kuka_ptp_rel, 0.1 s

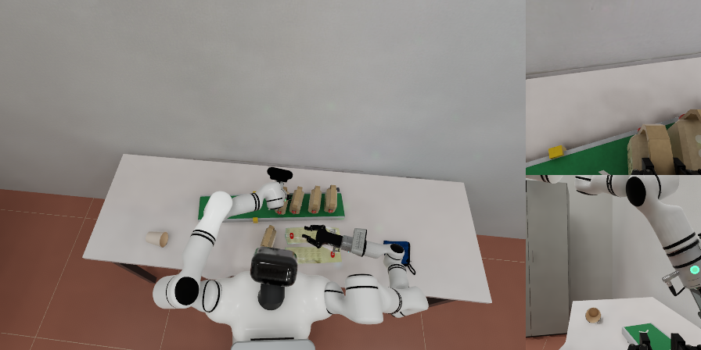R joints 1 92 -102 -58 137 86 -121, 271 -139 246, 30 95 -8, 95 -30 0, 26. L joints -93 -108 156 49 -67 -51 -66, 469 -53 164, 45 -12 -88, -25 -97 0, 22. Camera -120 2 1398, 49 2 -87, 1 -100 -2

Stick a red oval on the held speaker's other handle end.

R: GRIP(26.6)
L: PTP_REL {A1 0.14, A2 -0.13, A3 0.10, A4 -0.06, A5 0.10, A6 0.19, A7 -0.06}
L: GRIP(0.0)
